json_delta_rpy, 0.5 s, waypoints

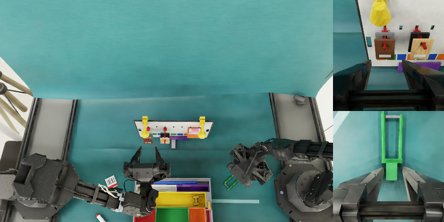R 78 -258 16, -17 19 -97, 74 67 0, 28. L 126 83 127, 97 0 -25, 0 -100 1, 46. Camera -147 -4 1031, 42 3 -91, 2 -100 -2

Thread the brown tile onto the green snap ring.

{"right": {"position": {"x": -0.8, "y": -0.2, "z": 2.1}, "rotation": {"roll": 0.2, "pitch": 0.2, "yaw": -0.1}, "grip": 0.00}, "left": {"grip": 0.75}}
